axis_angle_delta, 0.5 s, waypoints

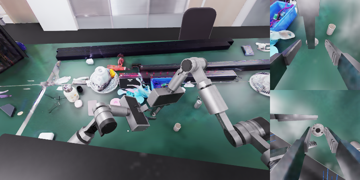R 479 -48 134, -17 29 -94, 48 -81 -34, 25. L 467 -35 135, 37 -64 -67, -86 -50 0, 47. Base. Head 8 52. Camera 144 8 740, 61 8 -78, 13 -99 0

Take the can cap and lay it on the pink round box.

right position: 0.0 0.0 0.0; gripper: 1.5
left position: 0.4 -0.8 -0.7; rotation: 0.34 -0.78 -0.52 0.1; gripper: 4.7
base: 0.0 0.0 0.0
head: 0.0 -0.1
